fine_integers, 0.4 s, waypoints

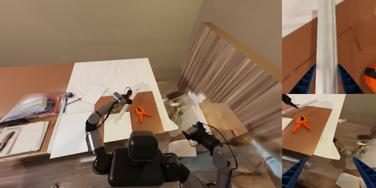R 242 -401 232, 73 33 -59, 42 -91 1, 101. L 613 96 73, 54 -23 -81, -42 -91 -2, 46. Camera -93 -4 1071, 63 -2 -78, 0 -100 3
24220,-40115,23182,-25859,-5840,-13074,10100,61262,9627,7332,28142,-6225,9199,4592

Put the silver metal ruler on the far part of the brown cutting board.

24220,-40115,23182,-25859,-5840,-13074,10100,63184,8637,2431,27991,-6250,9104,72
